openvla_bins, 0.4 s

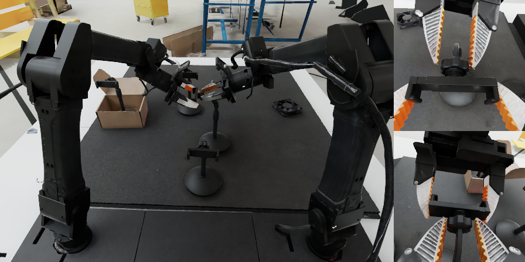R 28 -120 674, -89 25 39, 6 -77 63, 32. L -6 -107 687, 86 41 29, -5 64 -77, 73. Camera 561, 0 -76 -65

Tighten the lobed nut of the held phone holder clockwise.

127 129 128 128 129 128 74 128 128 128 128 128 128 163
